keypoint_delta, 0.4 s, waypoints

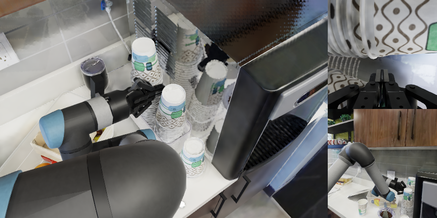R -14 648 499, 81 21 55, 14 -98 16, 1. Camera 895, 0 83 56, 100 0 0

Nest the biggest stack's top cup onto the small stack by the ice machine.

R461483473500495501498504499
